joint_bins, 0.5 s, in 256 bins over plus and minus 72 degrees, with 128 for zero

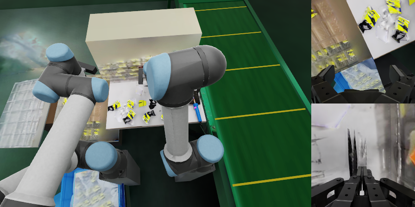R joints -168 -67 128 -171 -97 287, 498 -11 26, 36 -4 -93, 93 -9 37, 1. L joints -193 -124 129 -95 -90 12, 277 303 242, -1 0 -100, -43 -90 0, 85. Camera -157 4 924, 48 -2 -88, -7 -100 -1

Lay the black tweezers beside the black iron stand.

123 128 108 180 139 125 1 128 128 128 128 128 128 253
